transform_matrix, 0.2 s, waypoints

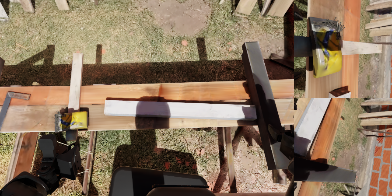R 358 -433 193, 75 30 -59, 37 -93 -1, 105. L 317 389 68, 74 1 -67, 1 -100 0, 87. Camera 159 60 1014, 33 -1 -94, -2 -100 0
right matrix: 0.550 0.368 0.750 0.358 0.211 -0.930 0.301 -0.433 0.808 -0.008 -0.589 0.193; gripper: 0.105
left matrix: 0.673 0.008 0.740 0.317 0.003 -1.000 0.008 0.389 0.740 -0.003 -0.673 0.068; gripper: 0.087

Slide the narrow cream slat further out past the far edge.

left matrix: 0.674 0.009 0.739 0.321 0.002 -1.000 0.010 0.390 0.739 -0.005 -0.674 0.060; gripper: 0.086
